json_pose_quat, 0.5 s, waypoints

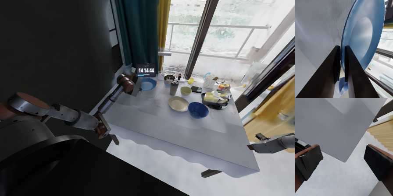R 584 -453 167, 30 0 -95, 60 -77 19, 72. L 728 355 204, 63 -8 -77, 76 -10 64, 6. Base. Head 23 45. Camera 144 29 766, 65 29 -71, 39 -92 -1
{"right": {"position": [0.584, -0.453, 0.167], "rotation": [0.053, 0.930, 0.333, 0.144], "gripper": 0.072}, "left": {"position": [0.728, 0.355, 0.204], "rotation": [0.253, 0.705, 0.623, 0.226], "gripper": 0.006}, "base": [0.000, 0.000, 0.000], "head": [0.399, 0.789]}

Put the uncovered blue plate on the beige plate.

{"left": {"position": [0.734, 0.332, 0.203], "rotation": [0.260, 0.717, 0.607, 0.222], "gripper": 0.000}}
